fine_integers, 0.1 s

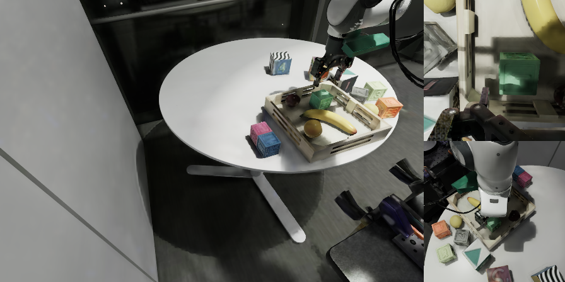R 606 -96 107, 0 0 -100, 9 100 0, 83. Camera 147 533 547, 65 -25 -72, -42 -90 -7
60623,-9640,10653,-1466,-31349,57,8265

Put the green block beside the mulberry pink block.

60625,-9722,9733,-1469,-31336,51,8332
